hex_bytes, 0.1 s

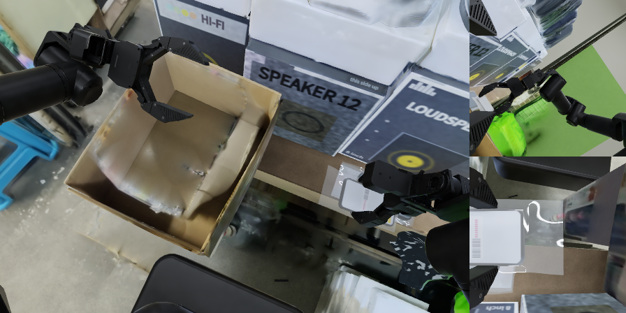R 296 765 170, -27 95 13, 30 -5 95, 74. L -59 519 311, 92 0 -40, -33 57 -75, 94. Camera 913, 0 94 34, 100 0 0

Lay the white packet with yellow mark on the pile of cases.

76284585A80A7588316C980080080080080080020E
